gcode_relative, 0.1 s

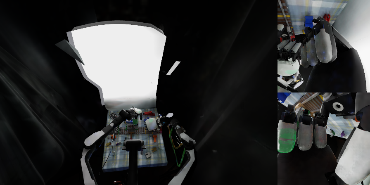R 499 -144 28, -35 1 -94, 0 -100 -2, 51, tips 52 116 67, 60 41 73, 27 85 -6, 44 78 -15, 57 75 -29. L 526 -27 98, -45 -56 -70, 89 -33 -31, 89, tips 32 -132 74, 37 -16 84, 19 -77 4, 34 -75 -9, 48 -74 -22. Camera -47 -45 1183, 64 0 -77, -3 -100 -3

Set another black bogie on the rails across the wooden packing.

T1 G91 G1 X0.0 Y0.0 Z0.0 A0.0 B0.0 C0.0 S38.7
T2 G91 G1 X0.0 Y0.0 Z0.0 A0.0 B0.0 C0.0 S94.8
